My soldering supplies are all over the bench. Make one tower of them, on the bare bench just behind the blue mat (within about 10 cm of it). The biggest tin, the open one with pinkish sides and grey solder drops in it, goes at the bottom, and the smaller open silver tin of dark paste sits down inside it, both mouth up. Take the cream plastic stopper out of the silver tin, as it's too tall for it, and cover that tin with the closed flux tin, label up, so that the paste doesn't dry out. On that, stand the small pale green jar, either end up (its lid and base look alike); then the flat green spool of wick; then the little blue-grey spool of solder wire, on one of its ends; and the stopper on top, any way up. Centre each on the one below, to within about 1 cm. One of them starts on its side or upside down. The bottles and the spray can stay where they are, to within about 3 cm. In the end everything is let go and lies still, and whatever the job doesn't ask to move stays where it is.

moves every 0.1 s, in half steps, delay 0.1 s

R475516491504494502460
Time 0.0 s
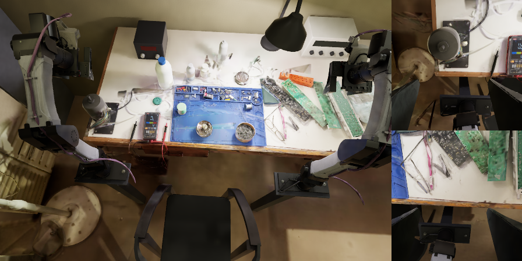C565 R630674371500590545600501497087 L395671386502588548600501495087

R451530481508488502460
R446526475508486502460
R438516470514484503479
R436520472516484503487
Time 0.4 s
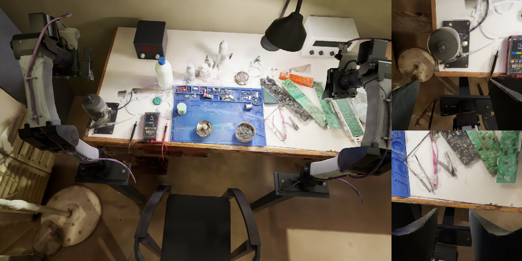C565 R625680369497589545600502502035 L395671386502588548600501495087

R426530468514484503500
R426532466514484505500
R428532466514484505500
R432532468514486503500
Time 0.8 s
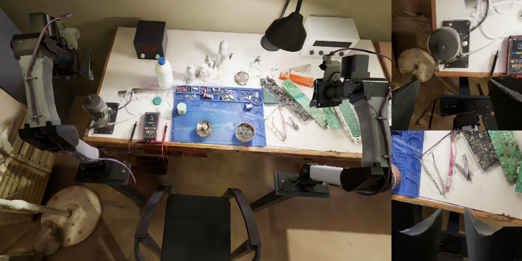C565 R612687365490585551599504513028 L395671386502588548600501495087

R432534468512486503500
R434536468512488503500
R436536470512488503500
R438536470514490503500
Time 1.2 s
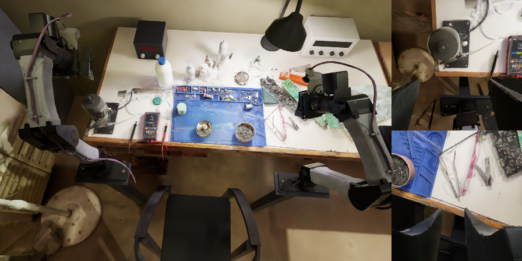C565 R600694359482582555597505525028 L395671386502588548600501495087

R438536472514490503500
R440536472512490503500
R440534474512492503500
R440536474512492503500
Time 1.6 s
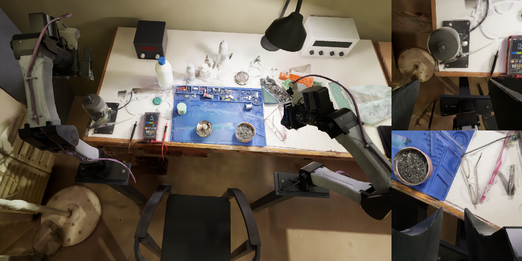C565 R588702354474578558593504536028 L395671386502588548600501495087

R442536473514492503500
R444536475514492503500
R442534475514492503500
R443534477514494503500
